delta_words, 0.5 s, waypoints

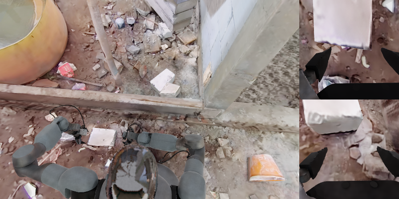R -192 1451 333, -57 78 25, 29 -10 95, 92. L -480 1421 314, 30 95 -8, -7 -7 -100, 92. Camera 1574, 1 91 41, 100 -1 0

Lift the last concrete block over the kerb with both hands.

R left 31 down 4 near 38 tipnear 2 cw 3 tipleft 6 close 1 L right 5 down 2 away 64 tipaway 6 cw 32 tipleft 5 open 1
